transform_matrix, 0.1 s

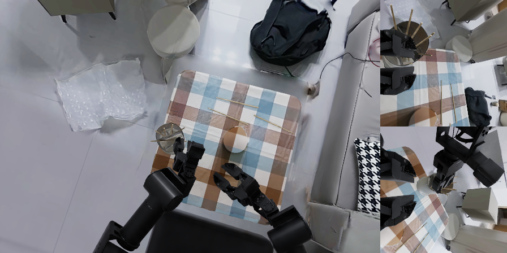R 354 86 281, 36 72 -59, 86 -50 -9, 26. L 429 243 210, 65 18 -74, 1 -97 -23, 19. Camera 289 194 1520, 15 4 -99, 28 -96 1
right matrix: 0.357 0.861 0.362 0.354 0.475 -0.501 0.724 0.086 0.804 -0.087 -0.588 0.281; gripper: 0.026
left matrix: 0.763 0.015 0.646 0.429 -0.135 -0.974 0.181 0.243 0.632 -0.225 -0.742 0.210; gripper: 0.019

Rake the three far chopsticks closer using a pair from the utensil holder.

right matrix: 0.356 0.861 0.363 0.360 0.475 -0.501 0.723 0.098 0.805 -0.085 -0.587 0.276; gripper: 0.025
left matrix: 0.764 0.015 0.646 0.410 -0.134 -0.974 0.182 0.240 0.632 -0.225 -0.742 0.231; gripper: 0.020
